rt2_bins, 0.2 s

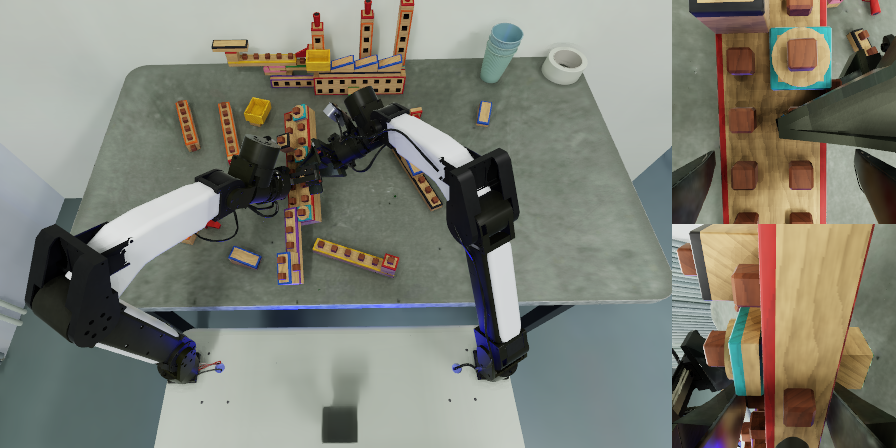R 380 62 131, -16 84 -52, 32 -46 -83, 43. L 351 73 131, 54 -42 -73, -10 -89 44, 86. Camera -125 -9 823, 48 1 -88, -1 -100 -1

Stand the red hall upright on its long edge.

0 128 128 128 129 128 129 255 128 128 128 129 128 128 6
